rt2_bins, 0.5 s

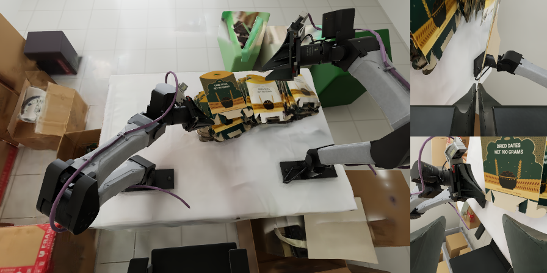R 250 -113 288, 25 88 -40, 21 -45 -87, 70. L 159 66 151, 30 -85 -42, 4 -43 90, 2. Camera -176 132 776, 41 -7 -91, -8 -100 4

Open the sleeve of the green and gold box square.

0 128 128 128 128 128 128 49 137 148 172 101 129 93 255
